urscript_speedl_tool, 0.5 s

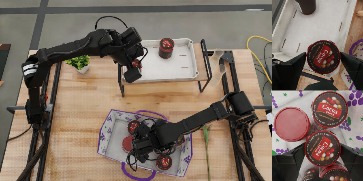R 30 963 194, -27 94 21, 62 1 79, 65. L -22 813 474, 40 91 14, 35 -1 -94, 75. Camera 1025, -1 91 41, 100 1 0

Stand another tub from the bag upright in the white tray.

speedl(in_tool([0.023, 0.004, -0.067, 0.00, 0.00, 0.00]), a=5) # right
rq_move(91) # right
speedl(in_tool([0.023, 0.004, -0.061, 0.00, 0.00, -0.01]), a=5) # left
rq_move(21) # left
